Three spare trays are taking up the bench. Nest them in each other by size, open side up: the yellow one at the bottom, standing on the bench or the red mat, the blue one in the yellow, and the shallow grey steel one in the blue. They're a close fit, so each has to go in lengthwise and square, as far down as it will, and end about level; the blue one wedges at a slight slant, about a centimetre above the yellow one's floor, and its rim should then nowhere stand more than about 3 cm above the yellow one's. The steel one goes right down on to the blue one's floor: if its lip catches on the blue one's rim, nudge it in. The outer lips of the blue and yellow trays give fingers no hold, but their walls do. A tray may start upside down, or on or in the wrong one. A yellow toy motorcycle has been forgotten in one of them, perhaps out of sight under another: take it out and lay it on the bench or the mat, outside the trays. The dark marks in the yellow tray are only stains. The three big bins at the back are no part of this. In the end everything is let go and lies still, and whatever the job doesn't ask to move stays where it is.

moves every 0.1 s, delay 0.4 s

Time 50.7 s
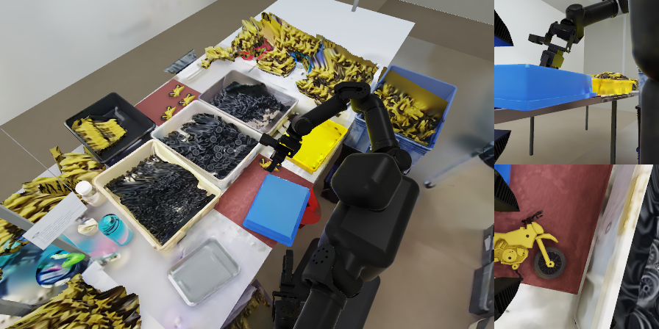C555 R529780441468594511534500594071e617680455 L543774331513501599500600499085e521701227

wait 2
R505486498 L502500511
R509472497500500501500 L503500522
R513461497503500511494 L505497532
R518459496506500520494 L505496535500500501500
R522466493507500525486 L505496531
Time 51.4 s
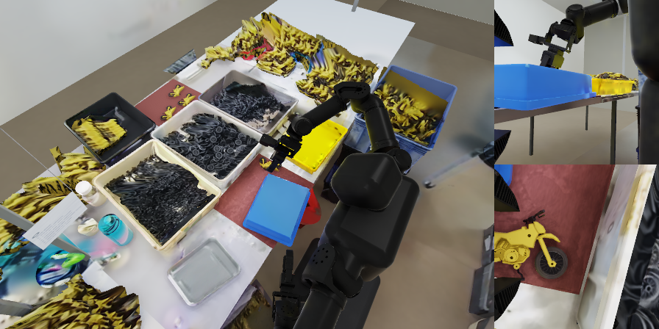C555 R531779440469594511534500594071e619679455 L543775332512501599500600498085e521703227

R520472493508500528489 L503496524
R521478492508500528484 L501497519
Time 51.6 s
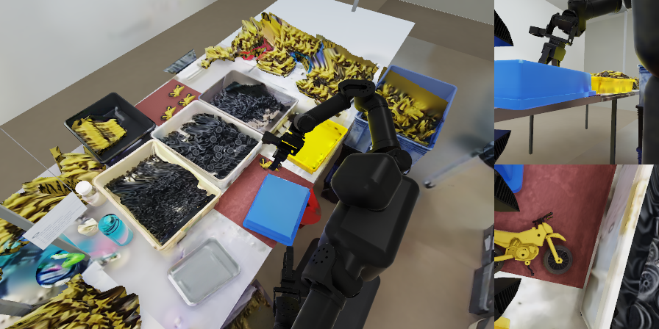C555 R533771441463592514534499594070e628679456 L544775338512502599500600498085e519706229

R522480491507500527488 L501497516
R520484492505501522487 L501498510501500500460
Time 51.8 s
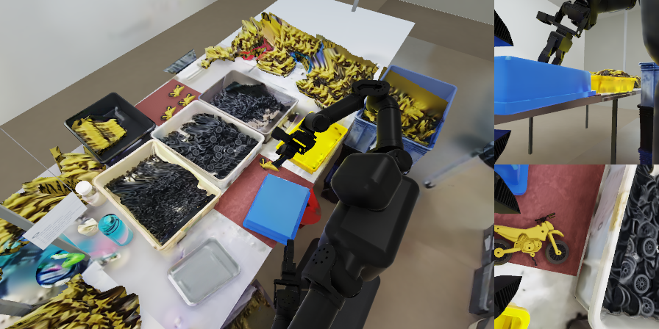C555 R536766441451585518534500594066e639682456 L545775343512502599500600498085e518708230

R518487494504501518492 L500498504501500500460
R512491496503500513492 L499499501500500501460
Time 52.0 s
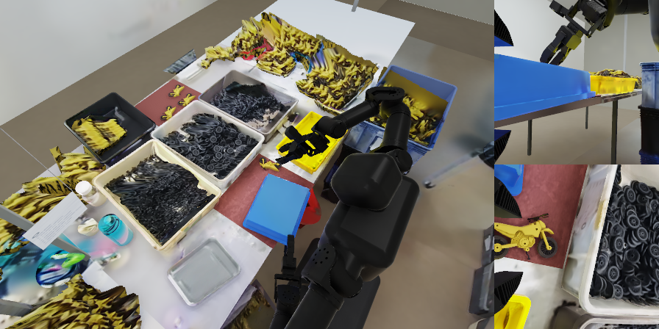C555 R539759441435572524534499594057e656689452 L546775347512502599500600498085e517711232

R509496497501501508495 L499500500500500501460
R504498498500500504500 L499500500500500500460
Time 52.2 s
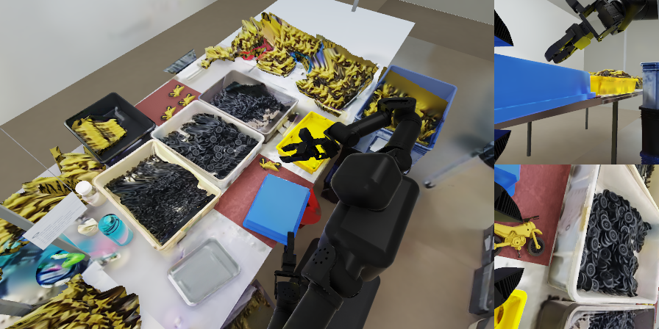C555 R544754440420553529535500594047e672698444 L547774350513502599500600498080e516712233

R502500498 L499500500500500500460
L499501500500500500460
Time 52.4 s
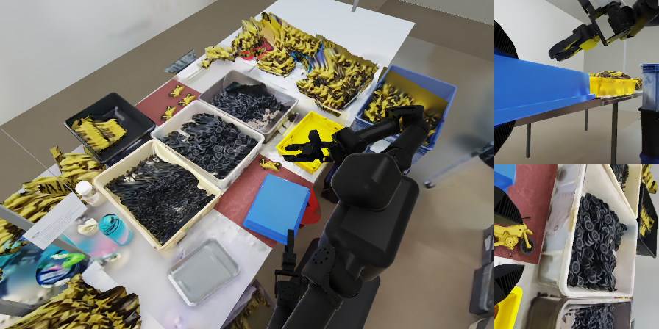C555 R546752440416545530534501594043e677701440 L547774350513501599500600499062e516713234

hold
hold
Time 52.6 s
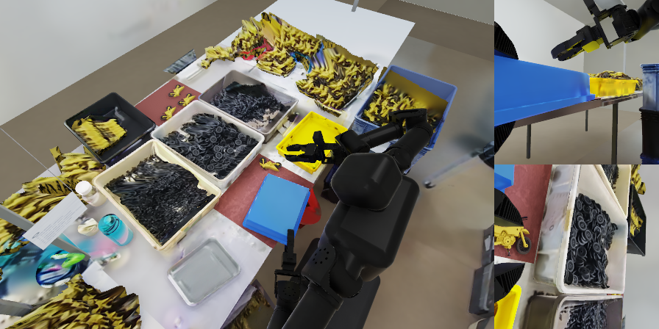C555 R548751439414541531535502594040e681702437 L546774350513501599500600499061e516713234

hold
L497486501496500493490
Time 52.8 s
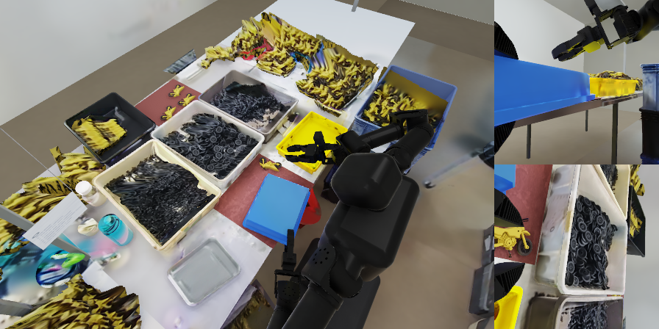C555 R548751439414541531534502594040e681702436 L546774350513501599500600499061e516713234

L495472502493500486490
L490461503491500480490
L488456505490500478490
L484456506489500477490
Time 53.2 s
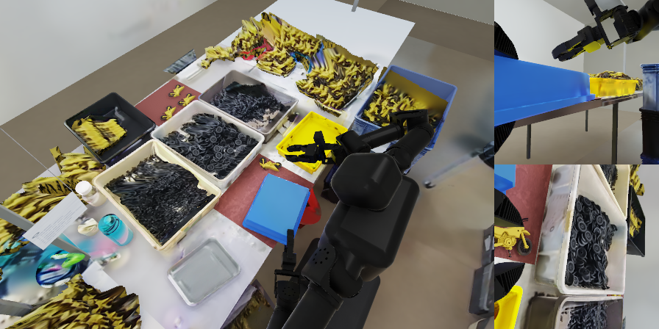C555 R548751439414541531534502594040e681702436 L546772351513502599504600497061e516710232

L481457507490500477490
L477461508490501478490
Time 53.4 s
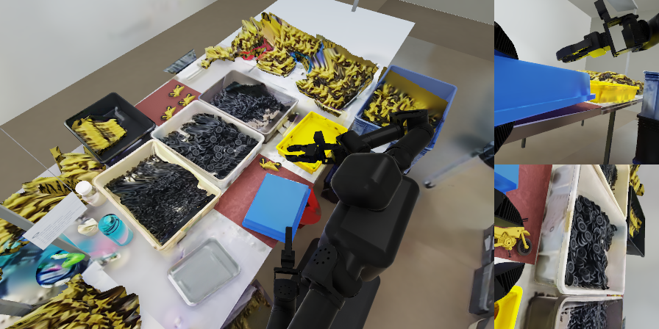C555 R548751439414541531534502594040e681702436 L544764351513507599518598491061e519703229

L475464509490501479490
L471467511490500479490
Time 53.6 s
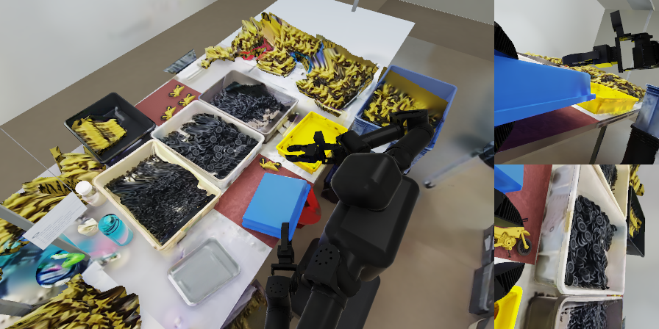C555 R548751439414541530534502594040e681702436 L540756352515513598535592483061e522696226

L469469512490500479490
L466474513491500479490e490498506
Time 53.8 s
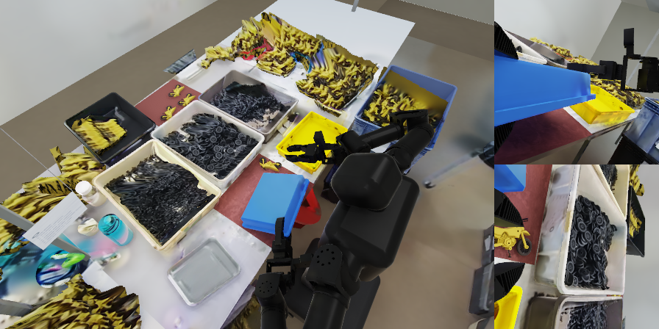C555 R548751439414541530534502594040e681702436 L536748354518518597551582475061e524692224

L465477514491500479490e485502509
L464482514490500478490
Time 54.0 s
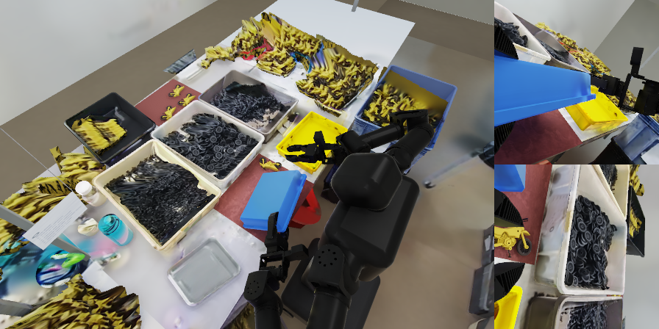C555 R548751439414541530534502594040e681702436 L530741356521523595564570469061e525690224

L463484515491500479490
R493500488501501503500 L461489516491500479490
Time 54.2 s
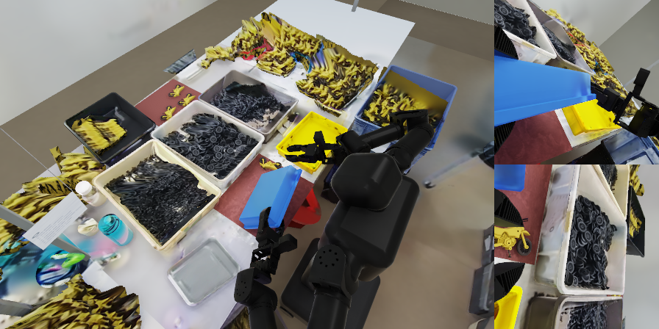C555 R548751439414541530534502594040e681702436 L523736359525526593575555464061e524690225

R486500476502501505500 L460493516490500479490
R479503459502499507500 L460498516490499479490
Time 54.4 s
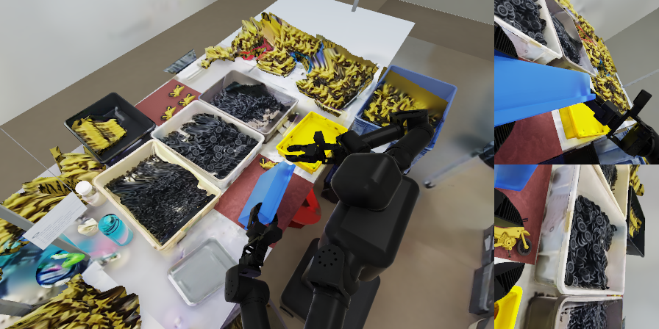C555 R548751439414541530534502594040e681702436 L518734360529528591582542461061e521691226

R474502453503499509500 L460501515490499478490
R477509452502498506500 L463504514491499478490
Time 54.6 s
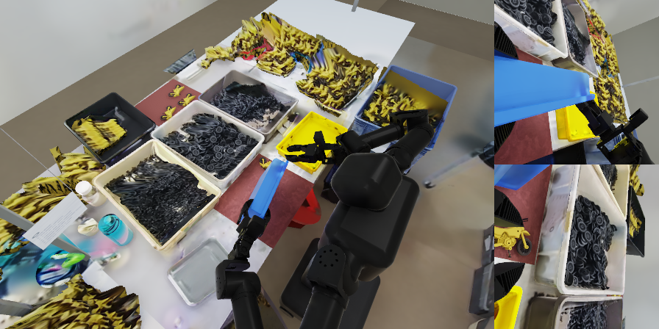C555 R547750439413538533536502593040e678701439 L509732364536530589588520458061e516694230

R479509457501498505500 L464506513491499480490
R484504470501499504500 L472506509493500485490
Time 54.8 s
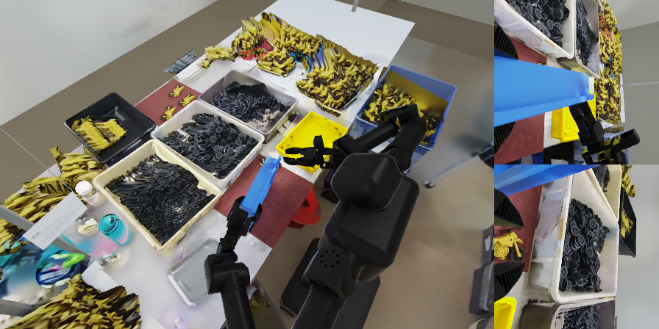C555 R543749433412533534536502593040e669699445 L503732366539531587590506457061e512697234

R489502480501500503500 L480505507495500489490
R494501492e492513498 L490504503497499495490
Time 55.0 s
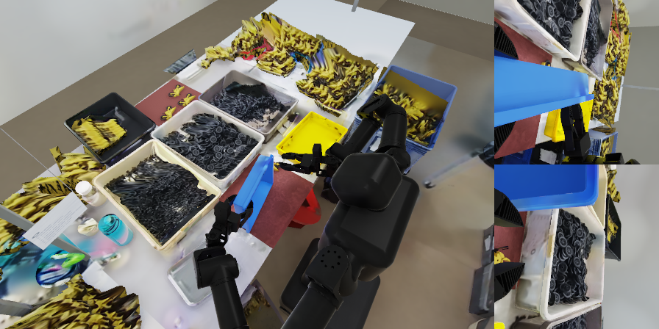C555 R538749424410526534536502593040e647696455 L496732369544530585590488457061e507701240

R497501497e503508499 L497502501e500506503
Le501505500
